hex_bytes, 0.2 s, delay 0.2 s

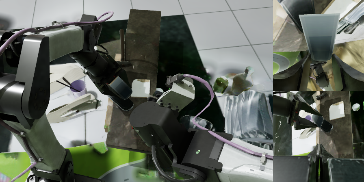R 14 527 316, -16 37 91, 87 49 -5, 0. L -44 614 435, 48 88 6, 72 -43 55, 41. Camera 701, 0 82 57, 100 0 0

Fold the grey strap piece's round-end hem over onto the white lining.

7FD80C8DD8107E8814FFF7F08487FA756764836AA1
